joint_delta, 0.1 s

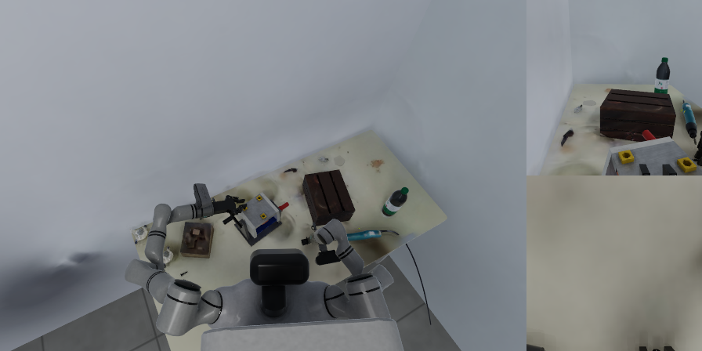R joints 19 108 -111 -102 25 89 206, 322 -196 13, 26 5 -96, -17 99 0, 22. L joints -28 -93 93 59 66 69 266, 428 91 193, 31 -88 -35, -94 -34 2, 20. Camera -146 48 1287, 54 -4 -84, -4 -100 2

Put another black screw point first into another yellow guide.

R500500500500500500500497 L500500500500500500500501
